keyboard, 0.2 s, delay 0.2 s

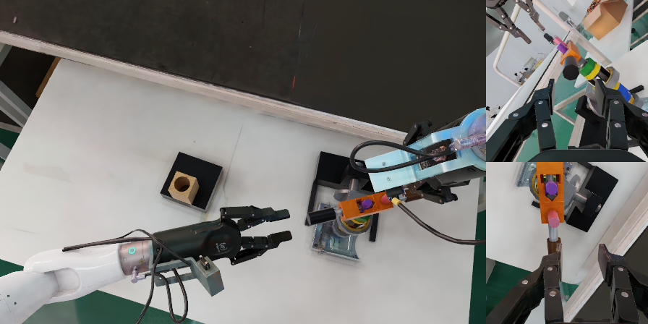R 273 614 211, 2 98 18, -24 -17 96, 39. L 76 703 140, 98 -2 21, 15 76 -63, 45. Camera 931, 0 94 35, 100 0 0

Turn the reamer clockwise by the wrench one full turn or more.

R> d4 f21 w3 q1 j1 x39 L> a18 s4
